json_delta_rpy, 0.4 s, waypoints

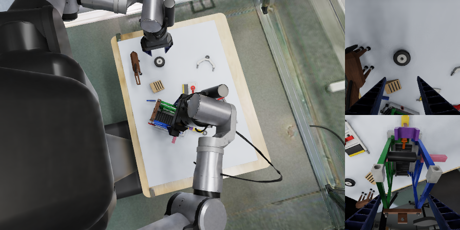R 243 83 162, -30 17 -94, -50 -87 0, 89. L 253 379 106, -1 1 -100, 100 0 -1, 61. Camera 211 -50 995, 4 16 -99, 97 -24 0

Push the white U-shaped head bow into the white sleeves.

{"right": {"position": {"x": -0.9, "y": -1.2, "z": -1.4}, "rotation": {"roll": -0.1, "pitch": 0.0, "yaw": 0.5}, "grip": 1.00}, "left": {"position": {"x": 0.0, "y": 0.0, "z": -0.1}, "rotation": {"roll": 0.0, "pitch": 0.0, "yaw": 0.1}, "grip": 0.25}}
